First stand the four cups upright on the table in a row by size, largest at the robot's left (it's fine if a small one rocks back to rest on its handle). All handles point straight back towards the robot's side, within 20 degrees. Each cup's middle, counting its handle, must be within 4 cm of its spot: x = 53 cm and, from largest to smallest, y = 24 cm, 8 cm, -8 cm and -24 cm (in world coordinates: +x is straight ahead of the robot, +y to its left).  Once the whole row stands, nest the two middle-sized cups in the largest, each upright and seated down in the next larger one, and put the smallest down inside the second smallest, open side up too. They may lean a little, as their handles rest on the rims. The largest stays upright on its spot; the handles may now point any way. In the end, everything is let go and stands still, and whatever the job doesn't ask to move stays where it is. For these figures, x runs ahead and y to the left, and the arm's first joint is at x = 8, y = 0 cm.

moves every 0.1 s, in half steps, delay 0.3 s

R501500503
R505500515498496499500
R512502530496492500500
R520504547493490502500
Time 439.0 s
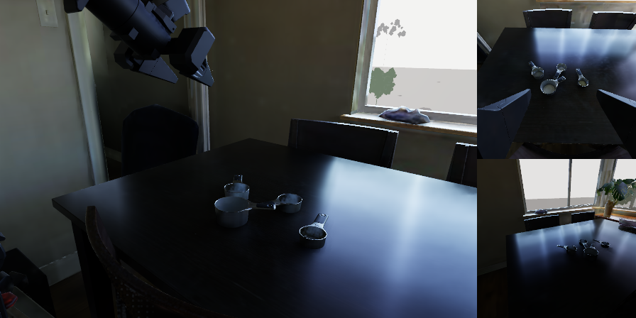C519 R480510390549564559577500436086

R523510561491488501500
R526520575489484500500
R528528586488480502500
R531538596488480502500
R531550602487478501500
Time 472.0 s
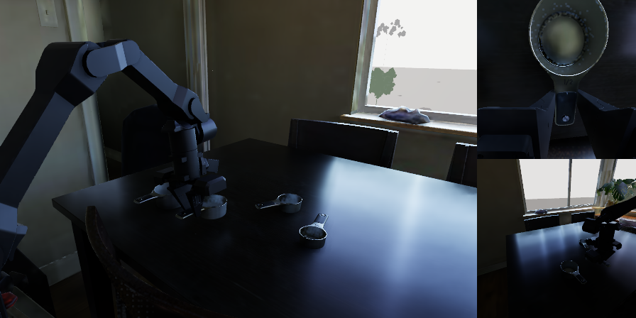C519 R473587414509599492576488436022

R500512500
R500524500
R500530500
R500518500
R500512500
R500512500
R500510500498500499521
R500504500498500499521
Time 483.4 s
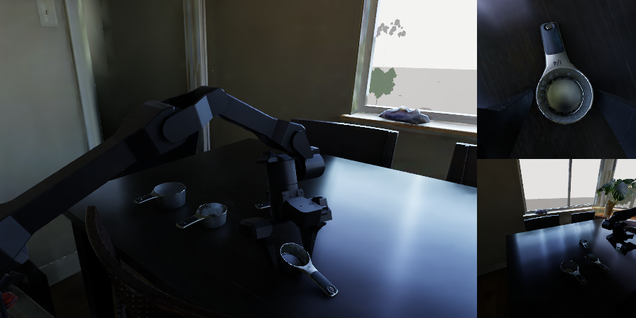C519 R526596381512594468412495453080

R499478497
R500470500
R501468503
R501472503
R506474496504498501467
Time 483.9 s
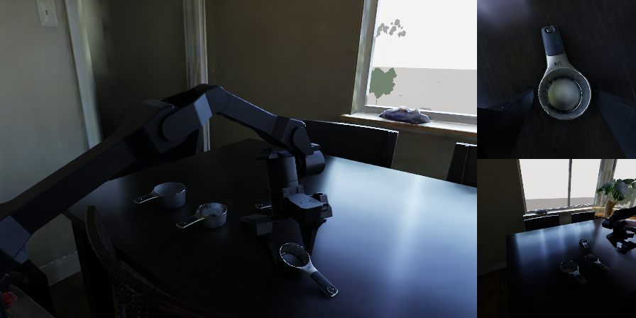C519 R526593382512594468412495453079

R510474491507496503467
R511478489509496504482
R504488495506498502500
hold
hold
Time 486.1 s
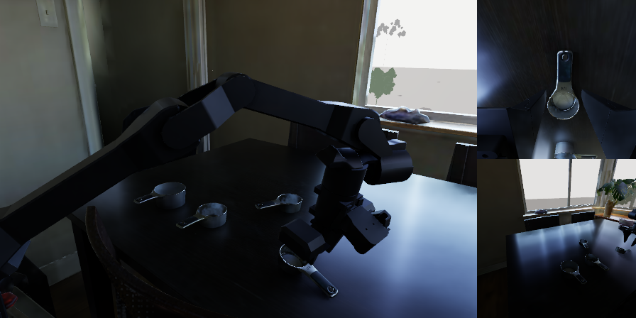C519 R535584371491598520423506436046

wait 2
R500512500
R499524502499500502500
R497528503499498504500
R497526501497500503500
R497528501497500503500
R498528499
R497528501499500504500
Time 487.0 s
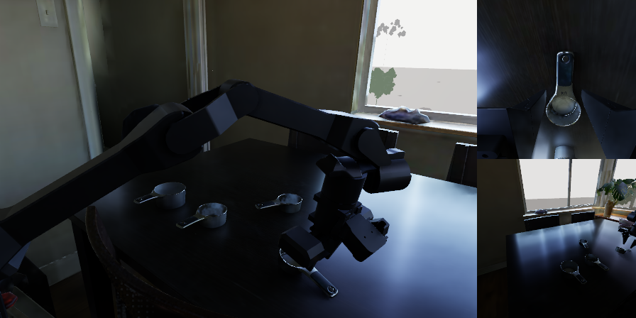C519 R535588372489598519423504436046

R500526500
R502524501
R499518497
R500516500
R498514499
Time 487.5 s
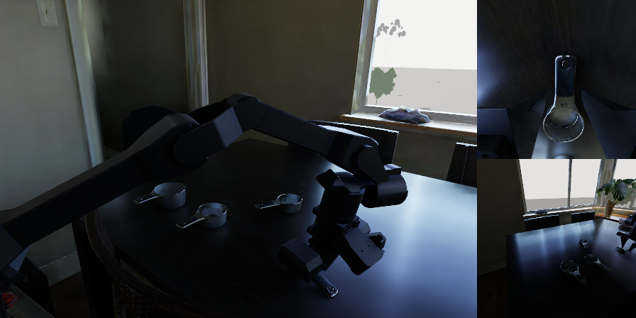C519 R534595372487598518423502436046

R500506500499500502465
R500504500499500502465
R500502500500500500479
R500502500500500500490
R498502499500500500491
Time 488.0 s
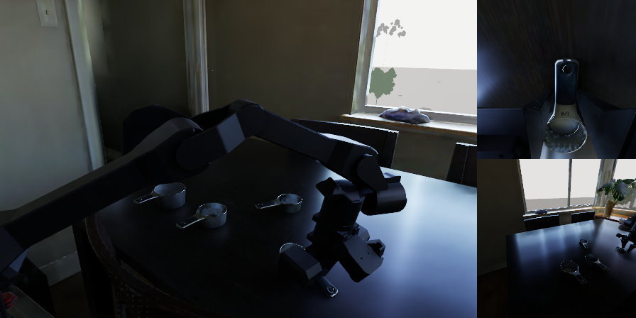C519 R534598372487598518423501436027

R500500500500500500491
R498490499
R498478499501500498490
R500474500
R502470501
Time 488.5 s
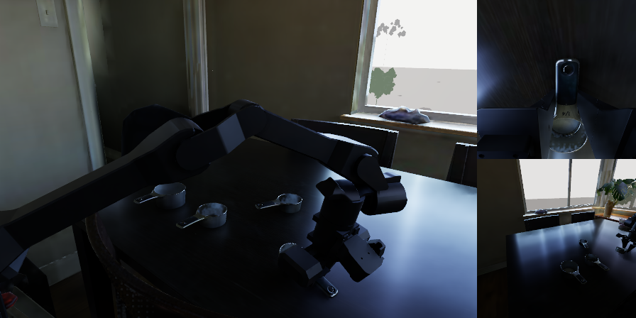C519 R534598372487598518423501436021

R500470500501500496490
R498468499
R502480501
R502492501498534506490
R502496501495568513490
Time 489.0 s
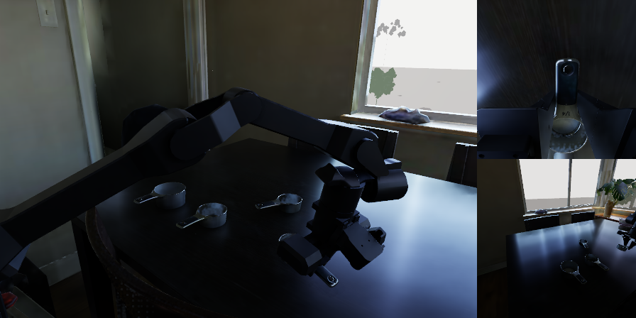C519 R534591372489598518423503436021

R500498500493588517490
R500498500493586517490
R501498498493586517490
R503496499493586517490
R500498500496552511490
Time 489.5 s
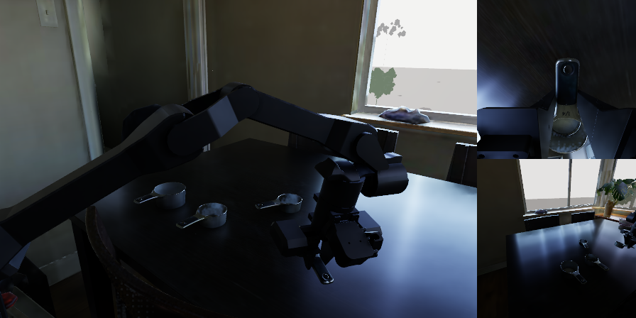C519 R534590372489598519403494476021

R502498501499518502490
hold
hold
hold
hold
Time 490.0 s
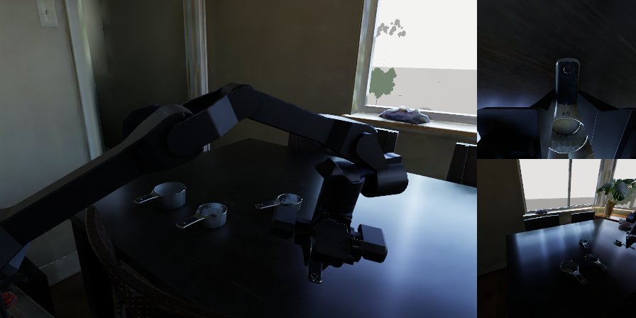C519 R534590372489598519403485521021

hold
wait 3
R500500496496506500490
R501500486487520501490
R503502475477538499490
R506502468471550497490
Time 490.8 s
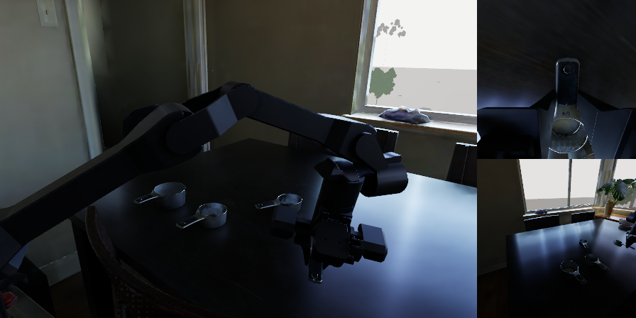C519 R534590372490598519403486521021

R505502465472554495490
R505500470475548492490
R502498479483532493490
R501498492493514497490
hold
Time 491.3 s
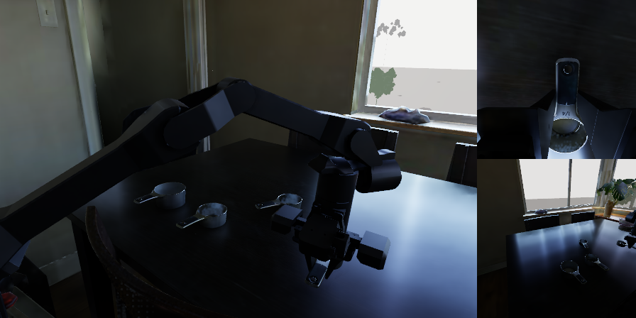C519 R535590365495600501417496556021

hold
hold
hold
hold
hold
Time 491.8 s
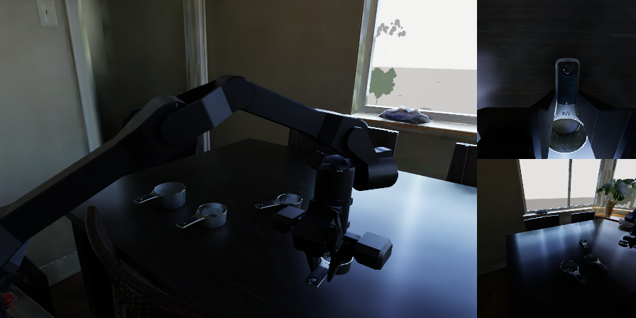C519 R536589363498600495423501564021

hold
R500512500
R500524500
R500530500
R500520500
R500512500
R502512501
R500510500500500500522
R498506499500500500522
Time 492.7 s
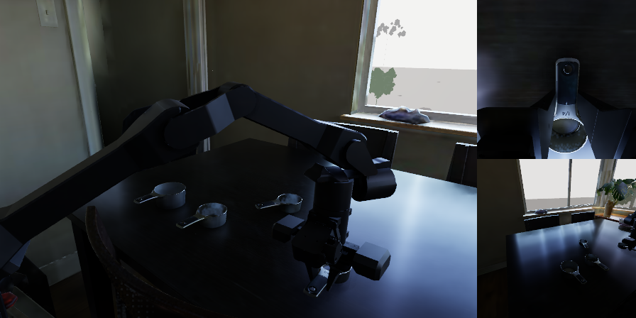C519 R536594363498600495423501564021

R498502499500500500515
hold
hold
hold
hold
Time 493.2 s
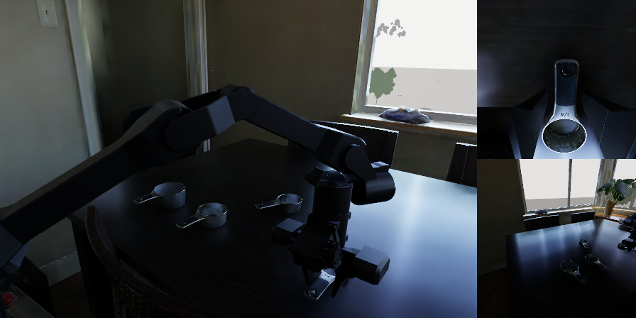C519 R536596363498600495423501564042

hold
R500486500
R498476499
R500468500
R500470500
R500482500
R500482500
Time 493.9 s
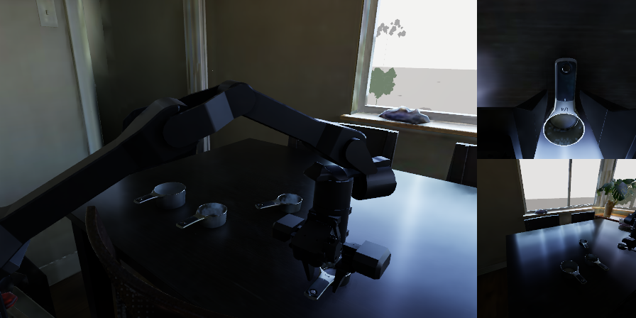C519 R536593363498600495423501564042

R500476500
R500470500
R500480500
R500494500499458502500
R500500500501416503500
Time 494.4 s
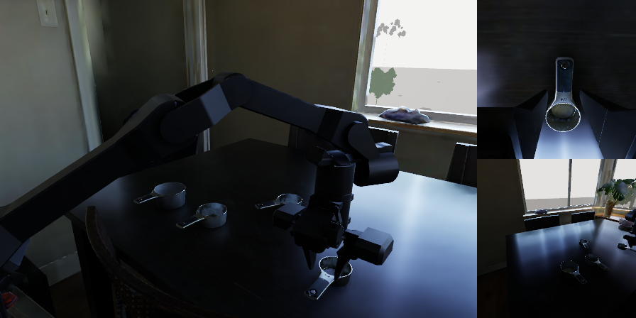C519 R536587363498600495423501564042

R499502502500394504500
R500500500500396504500
R499500502500398504500
R500502500500398504500
R500500500499396504500
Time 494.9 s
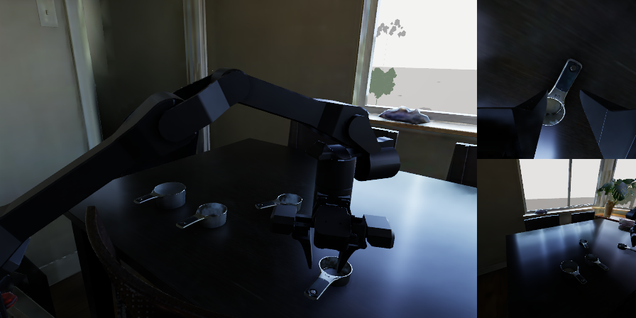C519 R536585363498600496403499523042

R500500500499396504500
R500502500501438503500
R500500500502480501500
hold
hold
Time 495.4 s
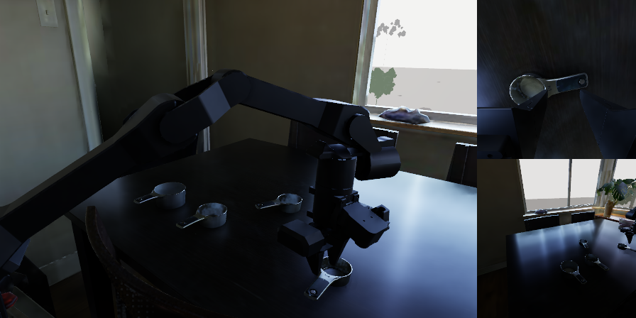C519 R536585364497600496425495434042

hold
hold
R502502516499492497500
R509506559501470487500
R511510618503442475500
R504510669504420463500
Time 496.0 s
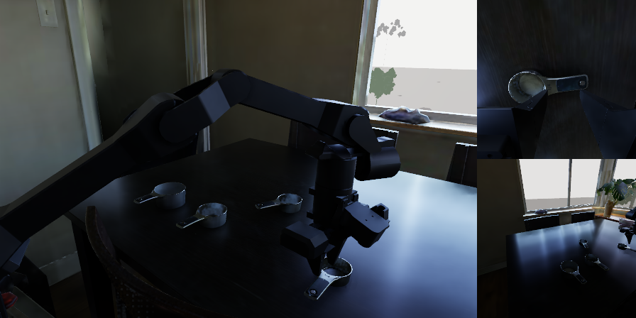C519 R536585364497600496427495431042

R488506704504406457500
R466496721504402452500
R446486718503406449500
R434482693503418454500
R437482649503438465500
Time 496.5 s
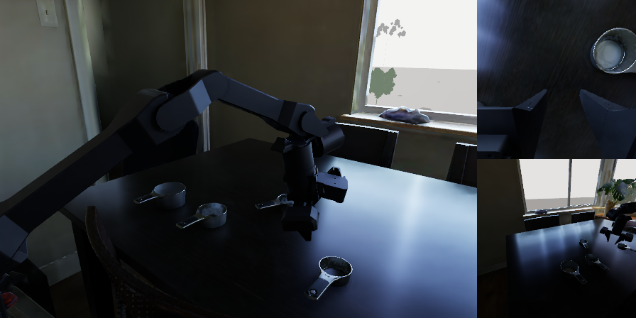C519 R535587401524597507481512402042

R458486589502464477500
R484494535500486489500
R499498504
hold
hold
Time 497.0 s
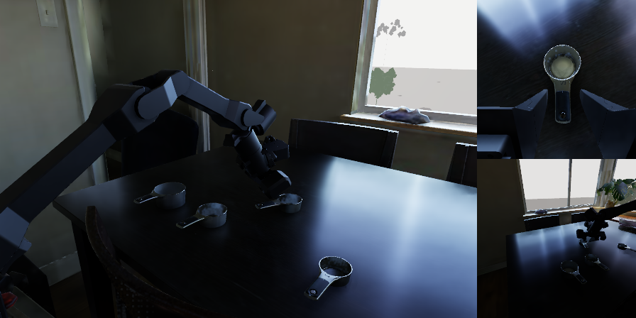C519 R521584438542586529540511409042

hold
hold
R499512502
R499524504
R499532504
R497522501
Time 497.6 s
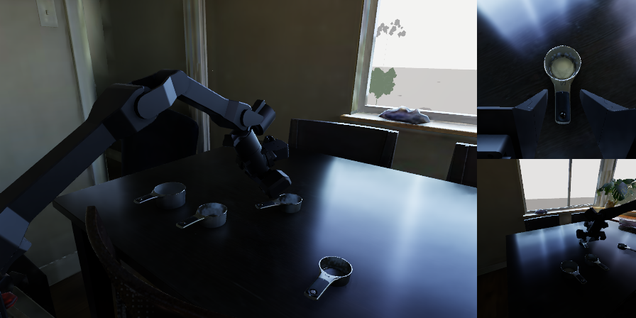C519 R522584438543586529540510409042

R499520502
R499522504
R499526504
R499520502
R502514501
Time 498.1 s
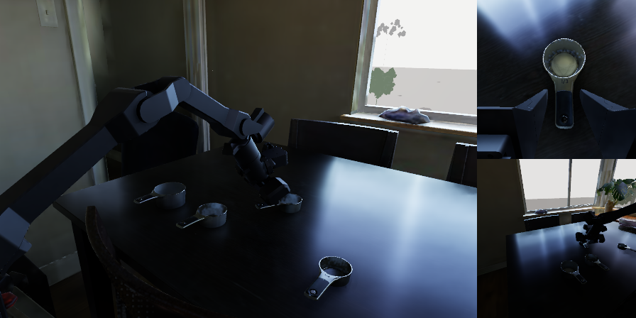C519 R521590439543586529540510409042

R499512502
R499506502502498501469
R501502498500500500469
R500502500500500500483
R502500501500500500491
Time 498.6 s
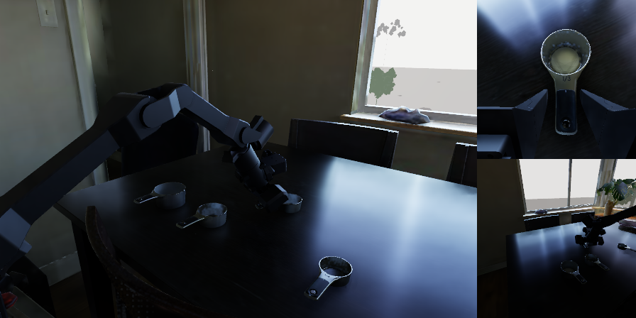C519 R521594439543586529540510409035

R502500501500500500491
R500500500500500500491
R501488498
R501478498
R499472502
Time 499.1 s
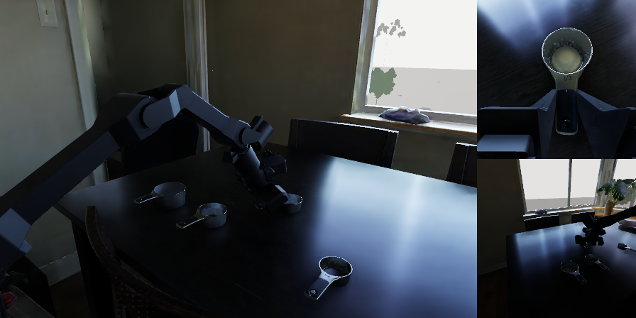C519 R521594439543586529541511409021

R501472496
R502472490500496500490
R501472486
R502480490
R500492496
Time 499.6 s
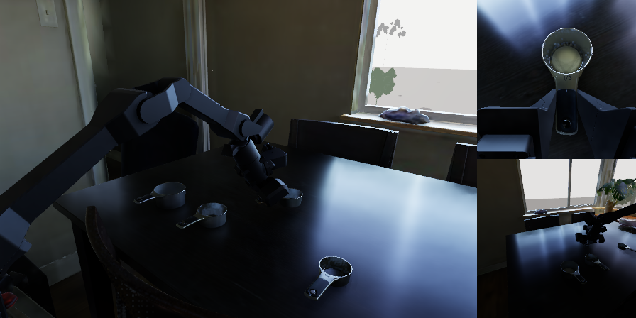C519 R521589438542586529541511409021

hold
hold
hold
hold
R500500496500496500490
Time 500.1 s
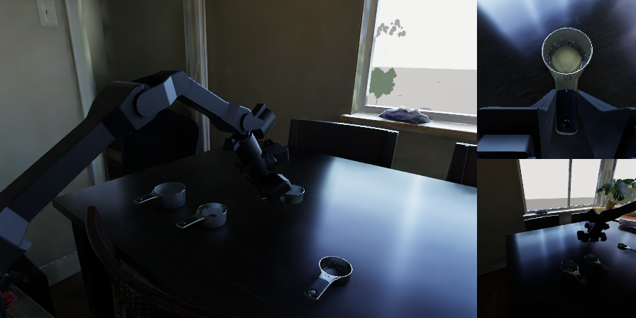C519 R521586437542586529542510410021

R501498486499494502490
R500500472497490501490
R502502456497488501490
R498506441497484501490
R494506429497482501490
R487506419497478501490
R478506414498476499490
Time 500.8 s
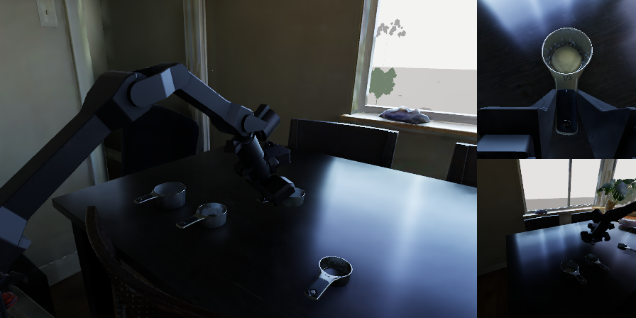C519 R521586430539587531548510413021

R471508411498478499490
R464508413499478497490
R458508417501478498490
R455508424501478498490
R456508433501482498490
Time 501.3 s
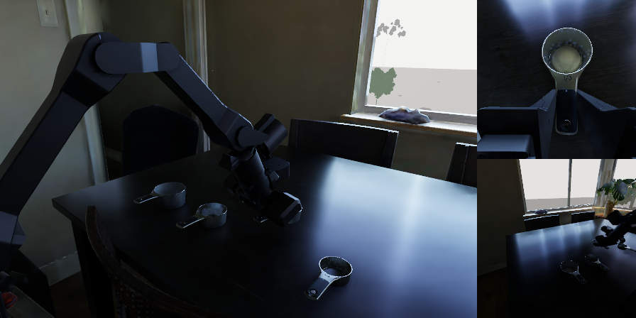C519 R516587409532587537563509423021

R462506444501486496490
R467506457501490496490
R481502477501494498490
R492500493
hold
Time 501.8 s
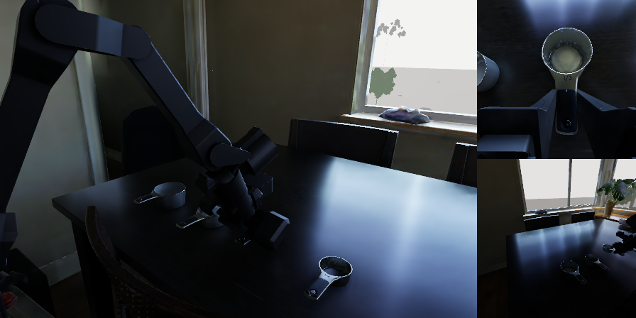C519 R506588392527586542575509434021

hold
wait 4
R500512500
R500524500
R501530498
R500524500
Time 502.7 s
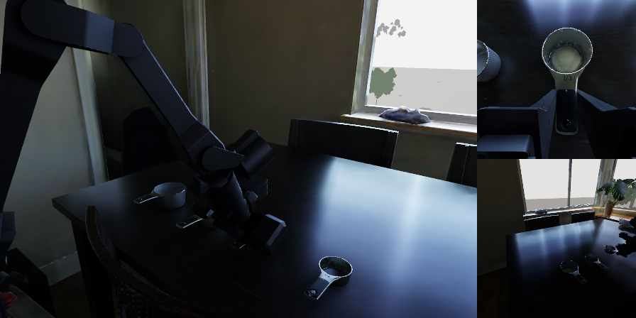C519 R504588390527586543576509436021

R500518500
R500510500500500500522
R500504500500500500522
R500502500500500500515
hold
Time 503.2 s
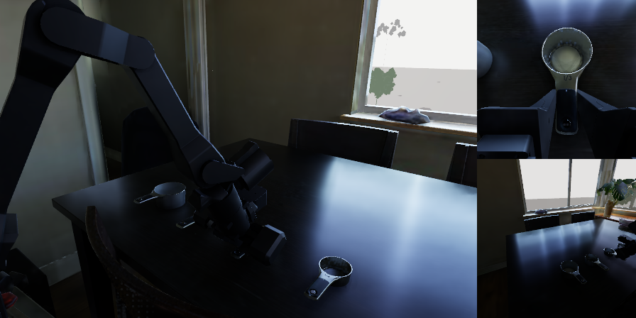C519 R504593390527586543576509436023

hold
hold
hold
hold
R500486500
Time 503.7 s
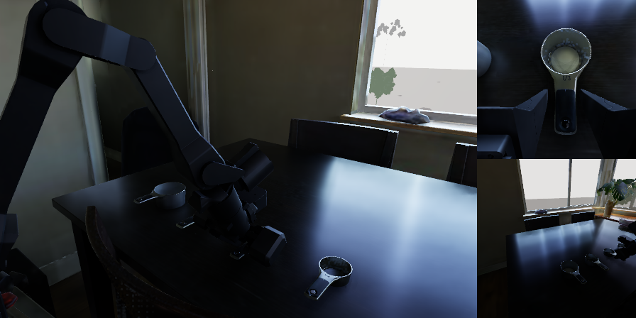C519 R504594390527586543576509436041

R501474498
R501470498
R501470498
R503480499
R497484503
R491480507
R490474509
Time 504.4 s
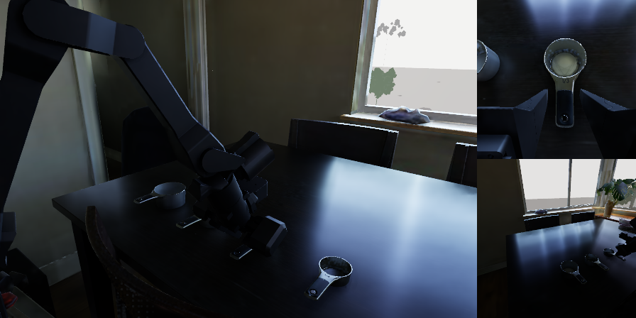C519 R504588390527586543576509436041

R493478506
R497490501
hold
hold
hold
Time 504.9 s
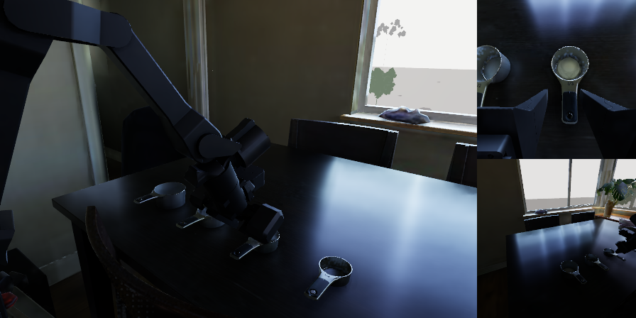C519 R503584392527586544576509436041

R487500512499498502500
R452500539499500504500
R409498572498500506500
R378498585498500506500
R370498578
R384498560501502503500
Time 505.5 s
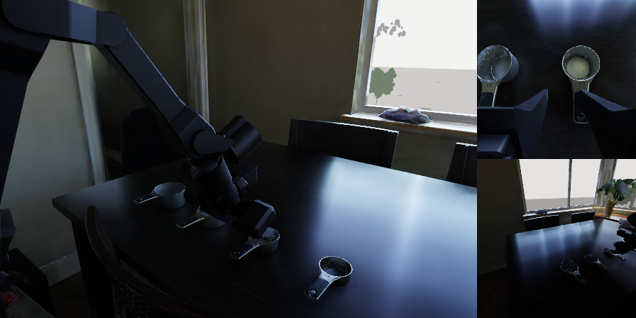C519 R496583397525587543577509436041

R424498535
R470500512
R495500502
hold
hold
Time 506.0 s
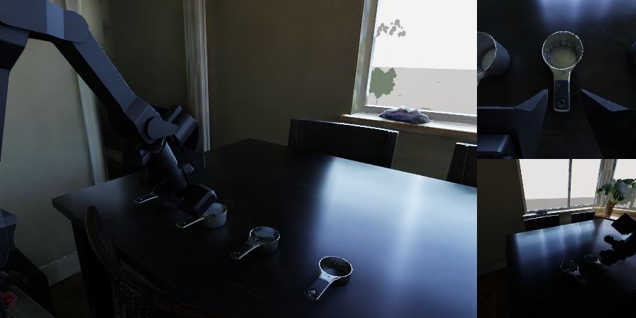C519 R471583411523587542576511436041

hold
R498512499
R497524501
R495530502
R497520501
R497520501
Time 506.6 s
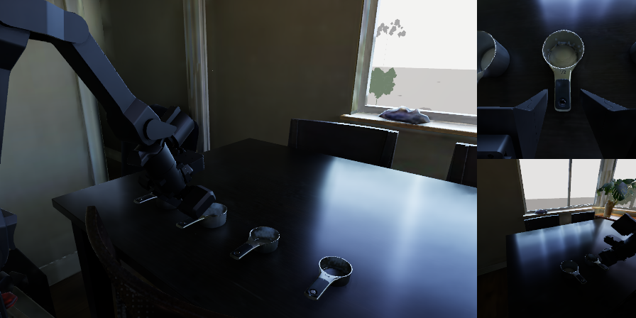C519 R471583411524587542576511435041

R499524502
R497528501
R497520503
R497516501
R499508502500502500469
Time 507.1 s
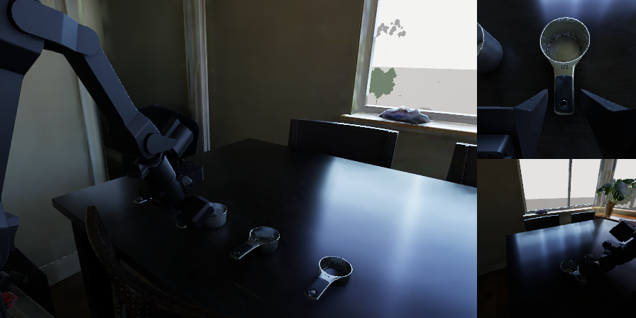C519 R470590411524587542576511436041

R500502500500502500469
R502500501500500500484
R500500500500498500490
R499500502500500500490
R499500502500500500490
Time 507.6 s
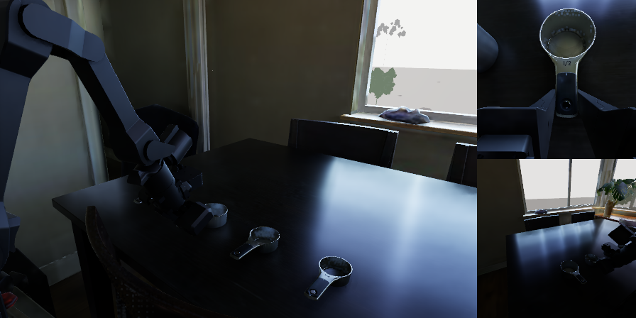C519 R470593412524587542575511435022

R500488500
R500476500
R500472500
R498474506499502502490
R496474509
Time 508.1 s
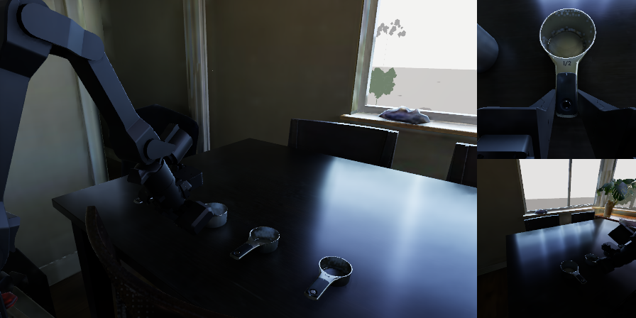C519 R470592412524588542575510435022

R498474510501504503490
R499472513501506503490
R497474514499506502490
R495472517499504502490
R496482509
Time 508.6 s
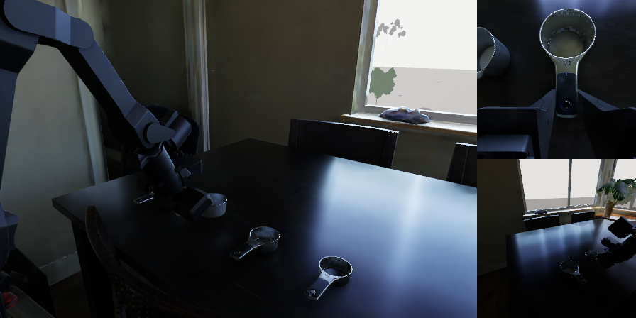C519 R469585413523588541574511434022

R498482510501504503490
R497478514499506504490
R495474517499508504490
R496480511
R499492504
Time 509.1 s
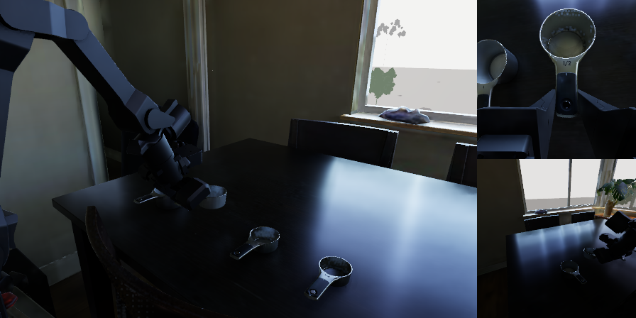C519 R468580416523589539571512431022

hold
hold
hold
hold
hold
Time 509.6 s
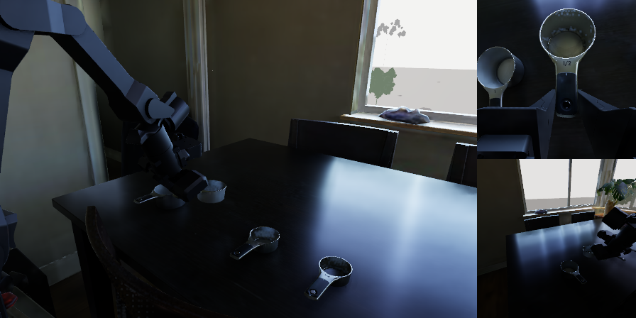C519 R467577418523590538569513429022

hold
R500500504
R497498514499506504490
R490496526498512506490
R482494540497516507490
R476492551494520509490
R469490557494524509490
R461490560494528509490
R452490561494528509490
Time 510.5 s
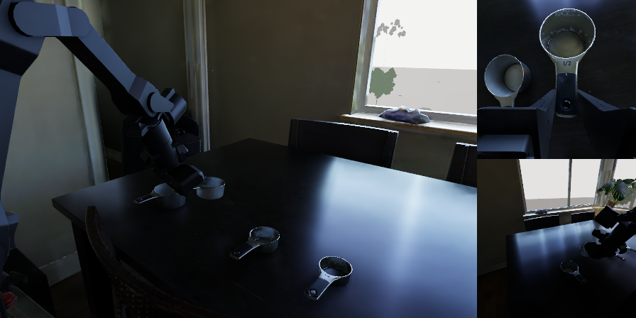C519 R465576424523591535563514423022

R447490559493530506490
R442490554494530504490
R438492549495530502490
R437492540496530500490
R437492533496528499490
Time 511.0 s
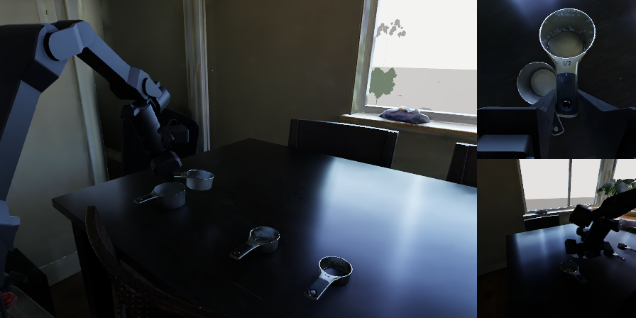C519 R454574439525594524542512410022

R442494527499526497490
R450496519499522497490
R459498512499518497490
R469498507499512497490
R481498505501506498490
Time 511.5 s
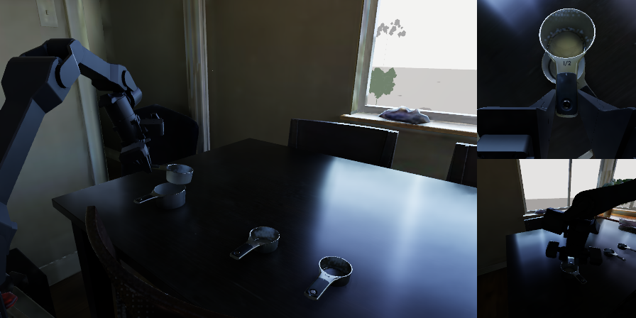C519 R439572449531594515519509402022

R493500502
hold
hold
hold
hold
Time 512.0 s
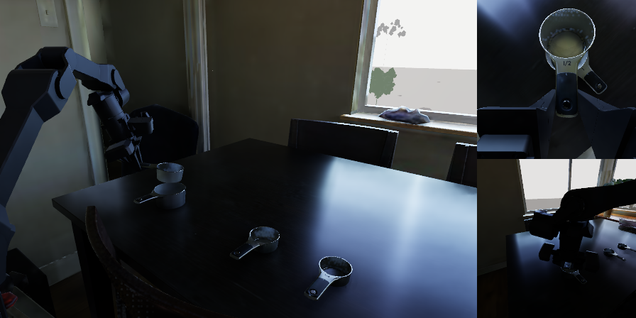C519 R433571450533594512512509401022

R500512500
R497524501501502498490
R496530500
R498532499
R497532501
R497530501
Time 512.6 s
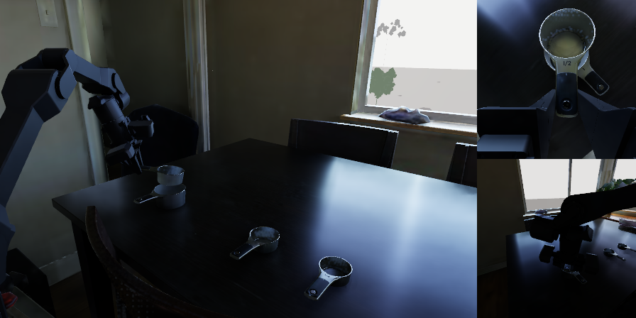C519 R433574450534593512511509401022

R497530501
R497532501
R497520501
R498520499
R497524501
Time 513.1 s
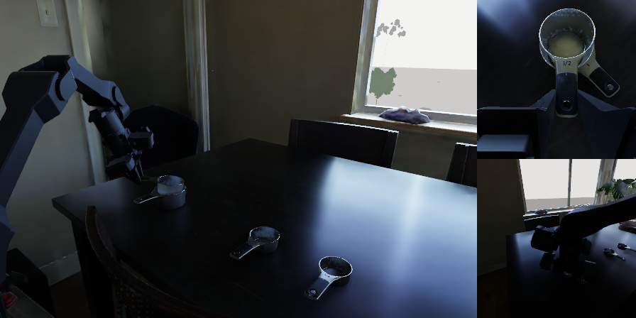C519 R433582450534593512511509401022

R498518499
R500512500
R500510500
R500508500500500500517
R500504500500500500517
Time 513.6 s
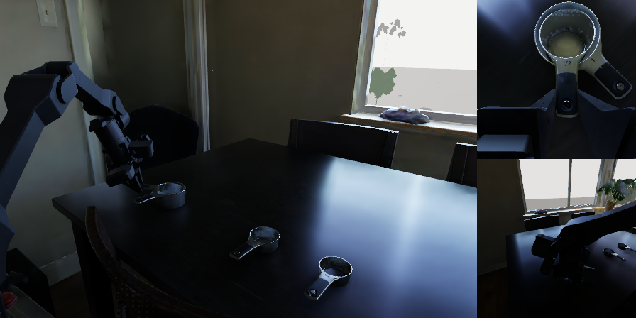C519 R432587450534593512511509401022

R500502500500500500512
hold
hold
hold
hold
